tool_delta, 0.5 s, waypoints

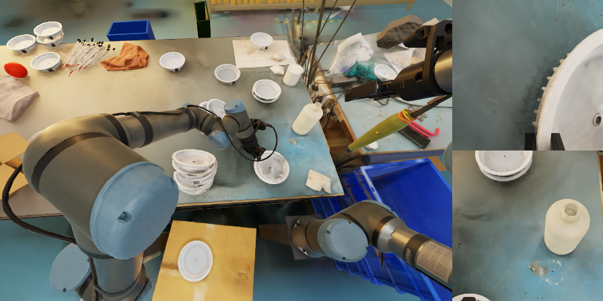R 401 340 334, -6 87 48, 99 2 10, 87. L 183 725 301, 46 83 -31, 65 -55 -52, 12. Camera 766, 4 91 42, 100 -4 0

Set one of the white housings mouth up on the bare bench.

L499497504500500500488
